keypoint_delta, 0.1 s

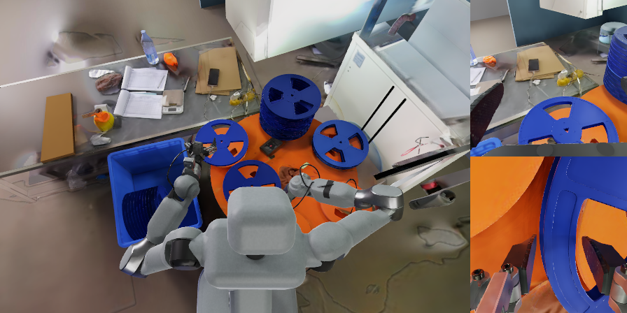R 208 1441 482, -24 96 15, -81 -29 51, 45. L -156 1093 676, 15 26 95, 99 0 -16, 100. Camera 1463, -1 89 46, 100 1 0

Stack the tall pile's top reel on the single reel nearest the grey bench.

R502491500504502496495499502
